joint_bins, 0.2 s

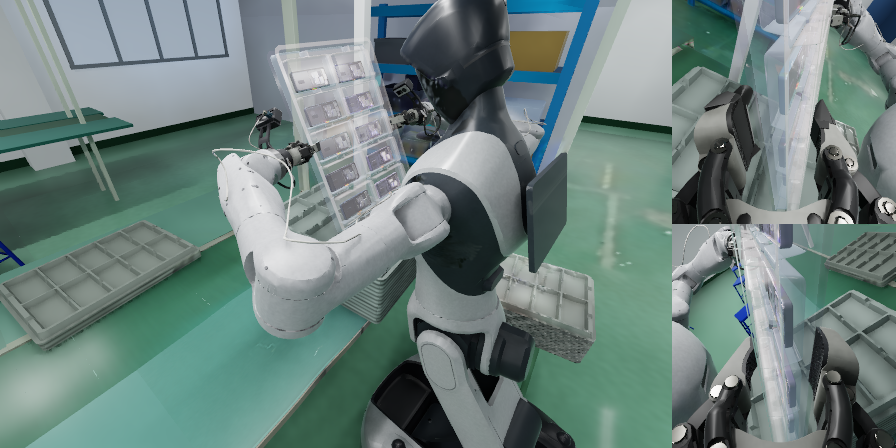R joints -28 0 51 -114 52 -35 45, 361 -186 484, 24 97 -4, 87 -23 -44, 46. L joints 38 4 -56 -117 -46 -39 -35, 357 175 486, 26 -96 -6, -86 -26 43, 44. Camera -245 710 764, 58 -61 -54, -73 -69 0

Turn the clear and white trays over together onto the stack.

128 148 124 114 103 103 91 0 126 139 136 122 162 104 167 0
